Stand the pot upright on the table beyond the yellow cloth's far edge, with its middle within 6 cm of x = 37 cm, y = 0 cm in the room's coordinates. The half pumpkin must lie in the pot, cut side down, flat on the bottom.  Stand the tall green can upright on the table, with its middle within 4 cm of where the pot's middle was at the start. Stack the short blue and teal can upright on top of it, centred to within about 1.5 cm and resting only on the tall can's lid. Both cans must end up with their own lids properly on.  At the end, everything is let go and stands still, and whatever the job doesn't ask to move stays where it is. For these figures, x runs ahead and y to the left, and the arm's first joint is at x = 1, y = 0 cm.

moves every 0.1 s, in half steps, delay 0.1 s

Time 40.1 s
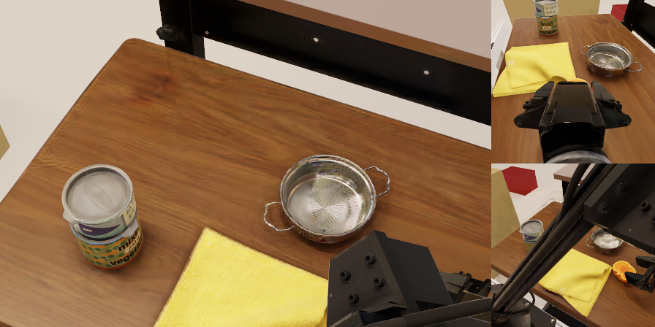C556 R534641308427543553442501419048

R511500489509514505500
R511500489509518505500
R509500489507518505500
R512500485507520505500
R512502485510522503500
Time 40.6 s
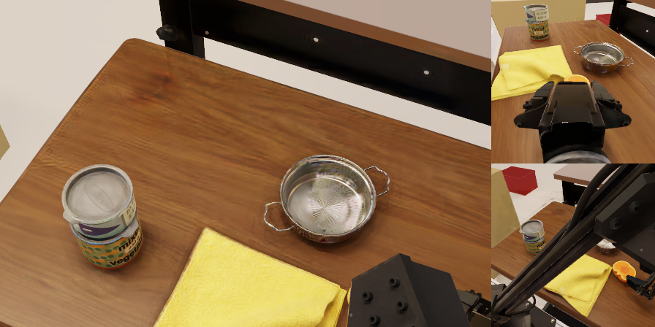C556 R535642307431536562433501426048

R512502487508518501500
R509498491504510500500
R507496495
R504496498
R506496499
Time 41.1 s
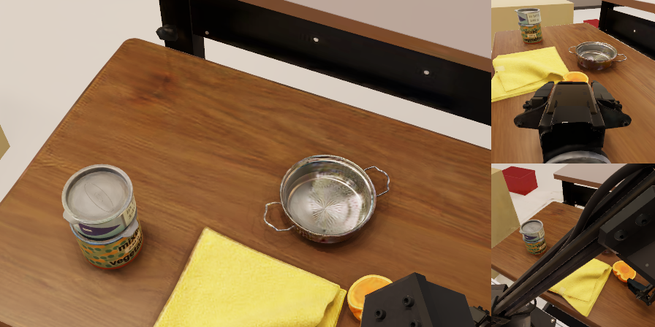C556 R536643305436533569427502431048

R506494499
R504496498
R502496498
R502496498
hold
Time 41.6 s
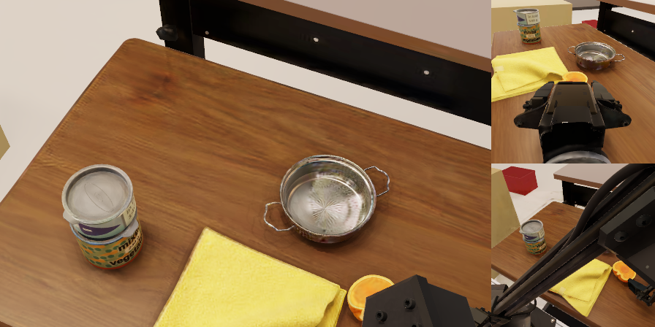C556 R536643305436533570427502432048

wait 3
R498508504
R495518507
R488522515
R482524520
R475518523
R475516527
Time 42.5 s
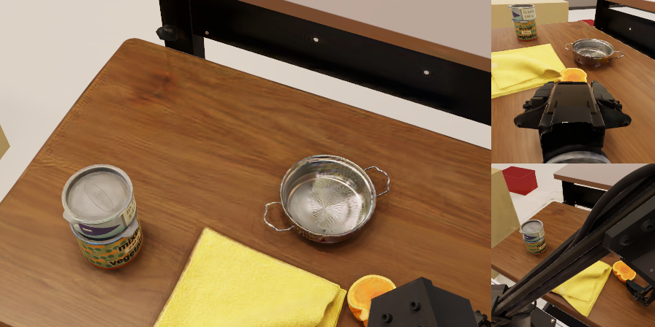C556 R535646307439532572425504434048

R477512525
R482510520
R484508514
R486506513
R491506509
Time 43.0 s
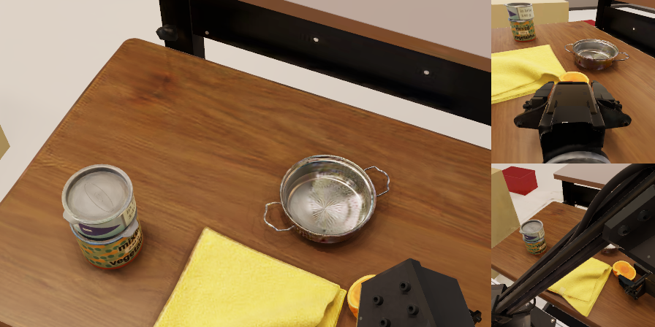C556 R532648310438532572425503434048

R493504505
R494504503
R494504503
R496504504
R496504504
R496504504
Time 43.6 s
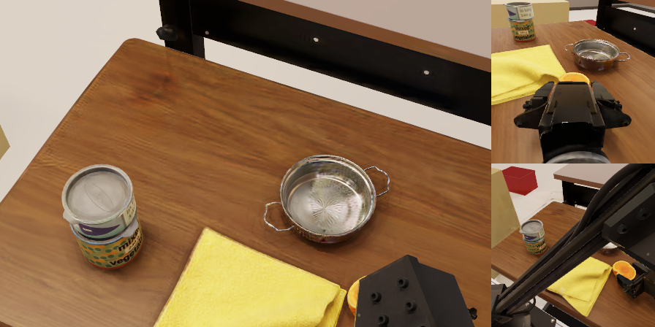C556 R532648311438532572425503434048

hold
hold
hold
hold
R500500500500498500460
R500500500500498500460
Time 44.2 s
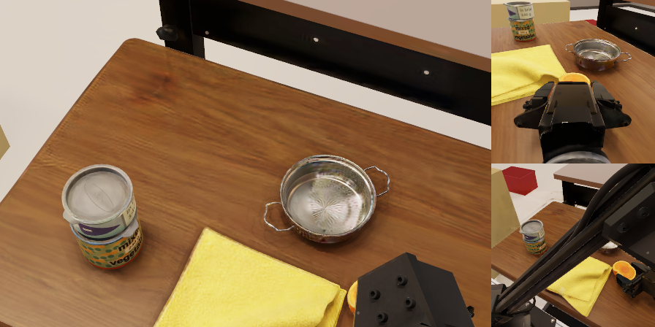C556 R531648311438532571426503433046

R500500500500500500460
R500500500500500500460
R502500500500500500460
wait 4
R498484500496498500490
R498466498492494499490
R498442500471478487490
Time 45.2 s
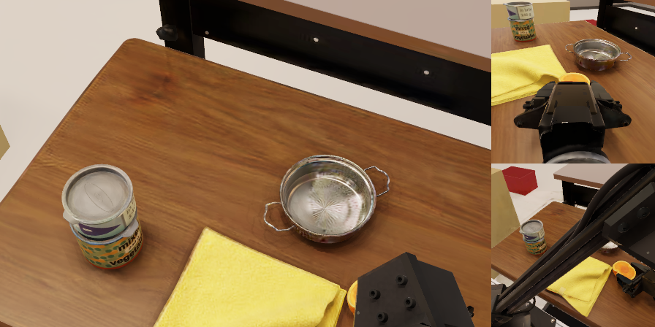C556 R531648311438533571425502434045

R496426502451462474490
R495422511442460463490
R496426520440460459490
R491436525439466455490
R488442531439470453490
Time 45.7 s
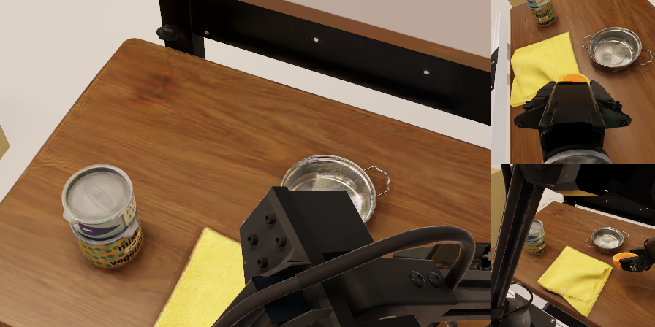C556 R530635311435570529441478422045

R483452540442474449490
R481460546444476447490
R478470552446480443490
R477476556449484440490
R475486559455484434490
